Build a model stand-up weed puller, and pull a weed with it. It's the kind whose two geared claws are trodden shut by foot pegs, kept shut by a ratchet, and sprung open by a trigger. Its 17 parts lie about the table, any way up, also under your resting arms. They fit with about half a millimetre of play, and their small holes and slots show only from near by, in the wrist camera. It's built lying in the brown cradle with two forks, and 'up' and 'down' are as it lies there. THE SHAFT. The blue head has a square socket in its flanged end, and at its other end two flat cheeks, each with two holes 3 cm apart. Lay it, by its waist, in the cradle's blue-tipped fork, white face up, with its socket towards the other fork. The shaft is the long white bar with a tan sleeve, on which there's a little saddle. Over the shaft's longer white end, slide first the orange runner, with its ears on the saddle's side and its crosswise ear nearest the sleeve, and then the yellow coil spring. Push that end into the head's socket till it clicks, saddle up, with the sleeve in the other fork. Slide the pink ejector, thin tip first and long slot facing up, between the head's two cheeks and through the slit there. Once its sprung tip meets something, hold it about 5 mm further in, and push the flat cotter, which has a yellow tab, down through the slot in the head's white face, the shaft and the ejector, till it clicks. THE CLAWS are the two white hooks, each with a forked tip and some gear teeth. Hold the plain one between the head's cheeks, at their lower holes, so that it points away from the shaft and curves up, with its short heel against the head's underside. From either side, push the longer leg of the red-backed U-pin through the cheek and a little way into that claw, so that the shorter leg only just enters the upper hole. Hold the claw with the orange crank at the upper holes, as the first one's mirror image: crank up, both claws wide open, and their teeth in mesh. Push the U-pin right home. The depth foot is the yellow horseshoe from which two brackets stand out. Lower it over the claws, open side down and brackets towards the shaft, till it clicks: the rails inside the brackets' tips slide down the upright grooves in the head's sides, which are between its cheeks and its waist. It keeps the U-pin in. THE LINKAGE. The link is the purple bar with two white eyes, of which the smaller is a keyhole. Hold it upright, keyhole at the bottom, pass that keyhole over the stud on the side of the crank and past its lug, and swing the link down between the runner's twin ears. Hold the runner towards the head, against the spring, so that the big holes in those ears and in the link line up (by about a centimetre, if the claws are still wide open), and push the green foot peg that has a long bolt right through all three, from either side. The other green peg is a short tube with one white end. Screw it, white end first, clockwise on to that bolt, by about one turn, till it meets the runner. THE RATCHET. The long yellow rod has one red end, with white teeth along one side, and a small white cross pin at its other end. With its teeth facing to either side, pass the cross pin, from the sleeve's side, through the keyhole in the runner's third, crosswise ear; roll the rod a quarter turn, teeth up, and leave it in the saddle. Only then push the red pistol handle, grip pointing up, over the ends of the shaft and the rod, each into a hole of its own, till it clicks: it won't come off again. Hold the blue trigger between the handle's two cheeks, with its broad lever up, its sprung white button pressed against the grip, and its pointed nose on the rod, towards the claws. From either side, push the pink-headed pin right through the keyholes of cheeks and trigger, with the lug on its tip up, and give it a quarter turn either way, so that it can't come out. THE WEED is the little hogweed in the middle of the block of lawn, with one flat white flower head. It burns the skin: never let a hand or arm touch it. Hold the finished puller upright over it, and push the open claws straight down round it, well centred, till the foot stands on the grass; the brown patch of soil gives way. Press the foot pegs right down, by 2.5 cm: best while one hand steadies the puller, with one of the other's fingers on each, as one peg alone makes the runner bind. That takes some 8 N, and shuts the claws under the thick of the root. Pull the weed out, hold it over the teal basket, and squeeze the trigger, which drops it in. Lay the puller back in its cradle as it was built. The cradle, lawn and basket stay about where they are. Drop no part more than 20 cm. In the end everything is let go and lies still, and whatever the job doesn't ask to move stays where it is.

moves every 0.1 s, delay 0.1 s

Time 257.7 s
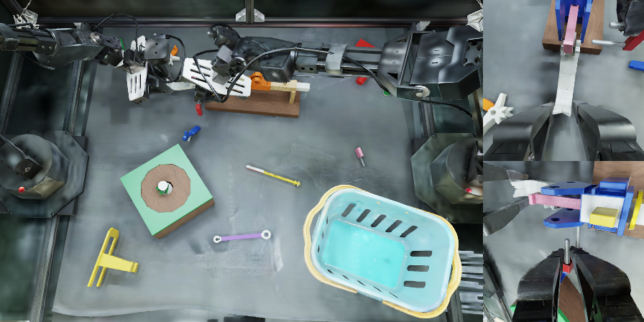C572 R471700354456590506589544495005 L455713367556582505497496600020

R494471509502501506497 L509496501
R494471509502501505497 L510496501
R500500500500500500497 L500500500500500500490
R500500500
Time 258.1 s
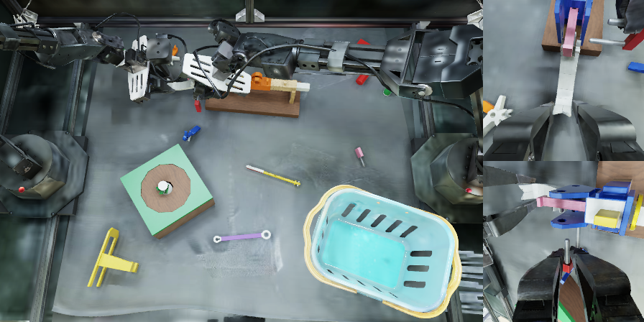C572 R471698355455589506589546494005 L456713367556583505497496600020

R499498500
R499497501
R499496501
R498496501
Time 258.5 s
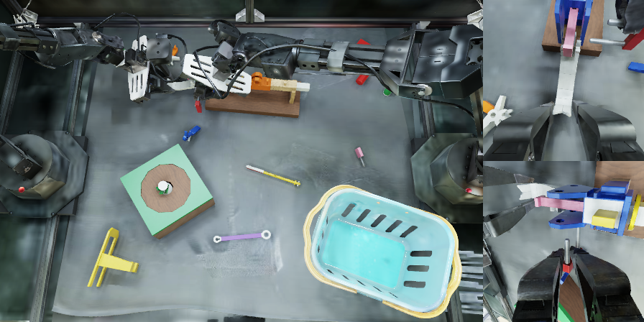C572 R471699355455589506589545494004 L456713367556583505497496600020

R498496501
R498494502501500502497 L500500501
R497491502 L498501502500502501490
R496489503501500503497 L498501502
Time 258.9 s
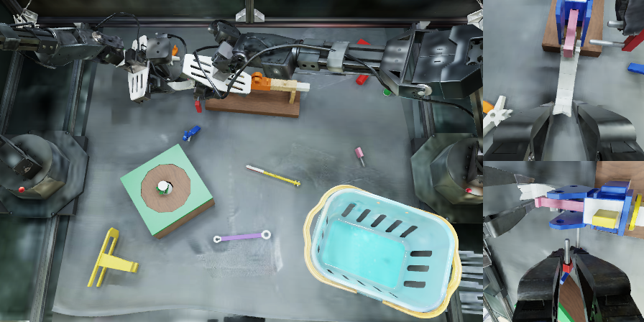C572 R471699355455589506589545494004 L456713367556583505497497600020

R496487503501500503497 L499501502
R496488503501500503497 L500500504
R497489503 L500500504
R497489504 L500500505
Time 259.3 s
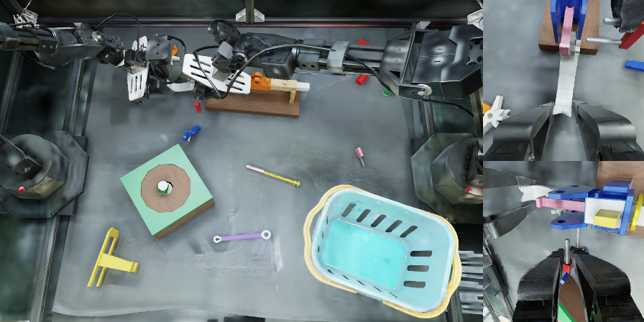C572 R471698355454589506589546494004 L455713367556583503499497600020

R497489503 L500500505
R498489504 L500500505
R497488504 L501500505
R497489503 L500500504
R498489504 L500500504
R497489503 L500499504
R498489504 L500499504
R498489504 L500499504
R497489503 L500500503
R497489503 L500500503
R498489504 L500500503
R498489504 L500500503
R498489504 L500500503
R498489504 L500500502
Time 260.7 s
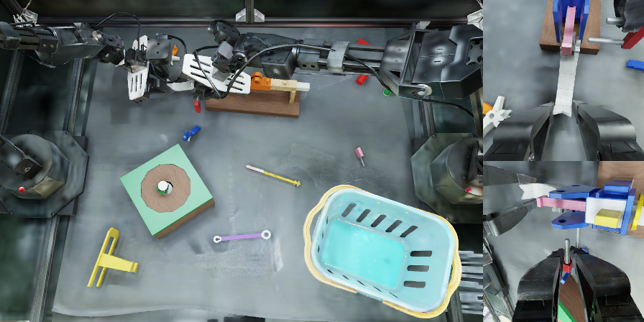C572 R471698355454589506589546494004 L455713367556583503499497600020

R498489503
R498489504
R498489503
R498489503
R497490502
